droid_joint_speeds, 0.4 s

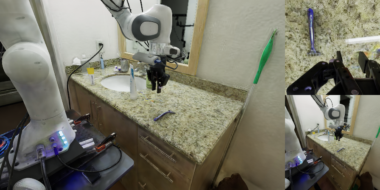R joints -14 -5 -10 -142 -1 137 -14, 423 -188 106, 0 1 -100, 18 98 1, 35. Camera -82 -566 382, 66 61 -44, 69 -73 1

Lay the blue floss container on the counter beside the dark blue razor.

[0.13, 0.01, 0.15, 0.06, 0.09, -0.09, 0.33, 0.41]
